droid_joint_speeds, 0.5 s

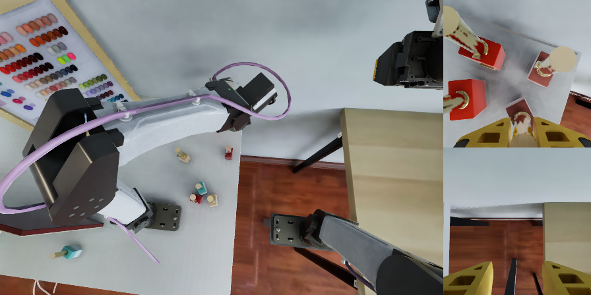R joints -13 78 99 -83 -7 -12, 281 -274 311, 48 1 -88, 1 -100 -1, 34. L joints -46 102 67 -42 -27 -62, 302 24 71, 47 17 -87, 33 -94 -1, 13. Camera 29 -21 606, 31 9 -95, 10 -99 -6

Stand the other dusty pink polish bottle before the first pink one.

[0.00, 0.00, 0.00, 0.00, 0.00, 0.00, 0.63, -0.02, -0.02, 0.06, -0.10, -0.01, -0.02, 0.64]
